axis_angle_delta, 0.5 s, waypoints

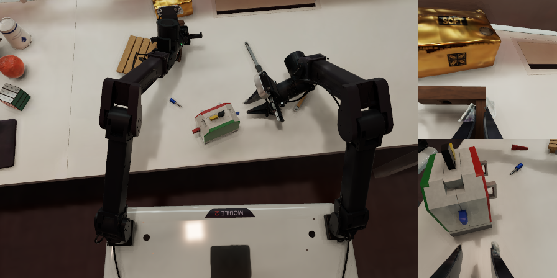R 360 -77 53, -21 87 -45, 98 19 -10, 27. L 660 135 48, 86 -18 -47, -10 -98 20, 10. Camera -36 55 902, 33 0 -95, -3 -100 -1

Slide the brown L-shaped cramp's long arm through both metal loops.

right position: 7.0 -2.8 -1.7; rotation: -0.11 0.15 -0.98 34.6; gripper: 2.6
left position: -1.0 -6.0 4.0; rotation: -0.99 0.16 0.00 36.3; gripper: 0.0
